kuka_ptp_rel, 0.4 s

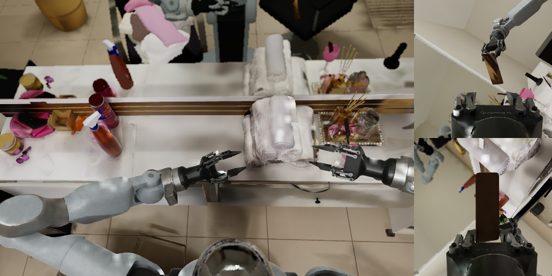R joints -121 15 105 116 -122 -18 66, 350 -230 356, 35 91 -22, -68 9 -73, 45. L joints 123 25 -59 -129 -13 -31 -29, 359 -28 290, 23 -96 17, -47 -26 -84, 61. Camera 5 2 1155, 45 8 -89, 3 -100 -7

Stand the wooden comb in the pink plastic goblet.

R: PTP_REL {A1 -2.70, A2 1.05, A3 0.80, A4 -8.81, A5 4.89, A6 15.95, A7 0.59}
R: GRIP(0.0)
L: PTP_REL {A1 -13.74, A2 -24.63, A3 10.08, A4 -10.76, A5 -6.85, A6 9.79, A7 20.95}
L: GRIP(61.5)
